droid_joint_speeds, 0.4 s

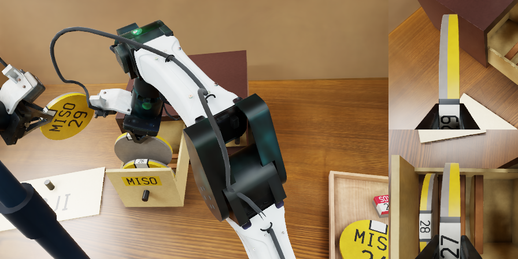R joints 40 118 121 -76 -18 -54, 319 82 212, 1 41 -91, 99 9 5, 12. L joints 22 69 70 -54 33 57, 316 278 270, 67 -32 -67, -60 -76 -25, 12. Camera -116 -201 700, 66 24 -71, 18 -97 -16

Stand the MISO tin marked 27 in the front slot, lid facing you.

[0.00, 0.21, 0.00, 0.00, 0.00, 0.00, 1.00, 0.00, 0.00, 0.00, 0.00, 0.00, 0.00, 1.00]
